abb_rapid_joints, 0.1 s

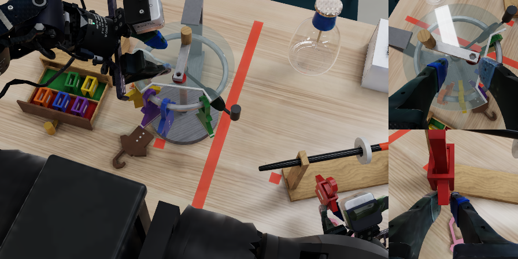R joints -9 54 -42 72 31 10 27, 239 -203 71, 70 50 -51, 61 -79 7, 8. L joints -39 -53 54 92 -48 -31 27, 338 95 208, 40 -64 -65, -89 -44 -11, 35. Camera -49 -77 800, 43 14 -89, 31 -95 0
T_ROB_R: MoveAbsJ [-9.3,54.2,-41.9,71.8,30.9,10.4,27.0], vmax, fine, tool0;
T_ROB_R: g_MoveTo 7.9;
T_ROB_L: MoveAbsJ [-38.6,-53.5,53.8,92.4,-48.1,-31.1,26.8], vmax, fine, tool0;
T_ROB_L: g_MoveTo 34.9;

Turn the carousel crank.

T_ROB_R: MoveAbsJ [-9.9,52.6,-40.5,72.6,34.7,9.5,24.1], vmax, fine, tool0;
T_ROB_R: g_MoveTo 0.0;
T_ROB_L: MoveAbsJ [-41.4,-51.2,53.0,87.3,-52.6,-31.9,29.4], vmax, fine, tool0;
T_ROB_L: g_MoveTo 36.5;
